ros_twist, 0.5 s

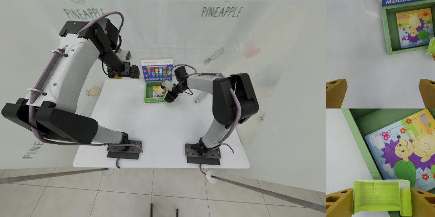R 345 -11 81, 18 55 -82, 95 -31 0, 60. L 304 201 277, 37 -7 -93, -3 -100 7, 82. Camera -72 -8 624, 49 3 -87, 6 -100 -1

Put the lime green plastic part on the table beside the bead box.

right_twist: {linear: {x: 0.001, y: 0.000, z: 0.000}, angular: {x: 0.00, y: 0.00, z: -0.01}}
right_gripper: {position: 0.055}
left_twist: {linear: {x: 0.000, y: 0.000, z: 0.000}, angular: {x: 0.00, y: 0.00, z: 0.00}}
left_gripper: {position: 0.082}
